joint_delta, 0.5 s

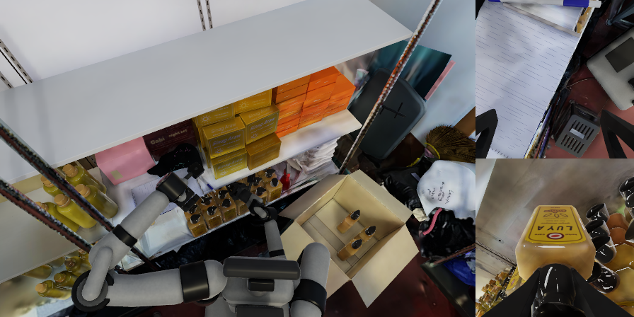R joints 22 -3 -21 -117 31 39 -17, 469 124 279, 61 79 -7, 48 -44 -76, 25. L joints -90 98 -54 -141 75 82 -25, 277 264 552, 28 1 -96, -61 -77 -19, 89. Camera -130 47 1441, 54 3 -84, 5 -100 0

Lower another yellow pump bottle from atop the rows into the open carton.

R495509513491516516495475
